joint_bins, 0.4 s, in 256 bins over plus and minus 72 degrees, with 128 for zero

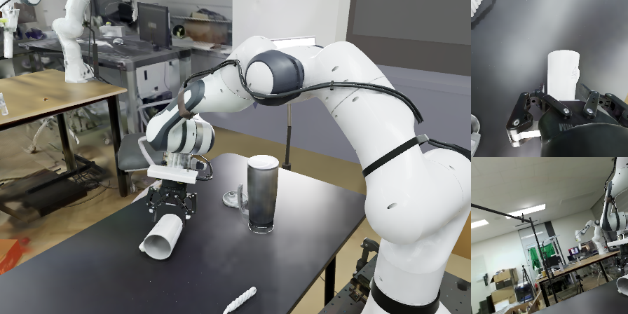R joints -6 51 5 -87 23 125 35, 657 50 66, -15 38 -91, 81 58 11, 88. Camera -163 629 757, 62 -66 -43, -73 -69 0

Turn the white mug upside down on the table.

129 130 128 129 128 130 130 255
